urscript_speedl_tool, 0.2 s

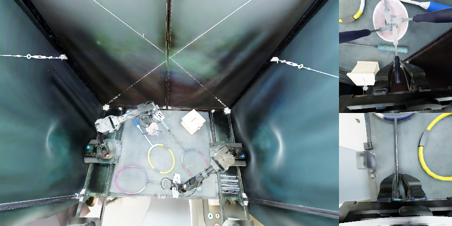R 23 1227 -4, -54 84 7, 13 0 99, 7. L -69 1063 496, 9 99 10, -74 0 67, 17. Camera 1242, 2 89 45, 100 -2 0

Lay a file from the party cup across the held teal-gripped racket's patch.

speedl(in_tool([0.000, 0.000, 0.000, 0.00, 0.00, 0.00]), a=5) # right
rq_move(255) # right
speedl(in_tool([-0.131, -0.002, -0.197, 0.00, 0.00, 0.00]), a=5) # left
rq_move(255) # left
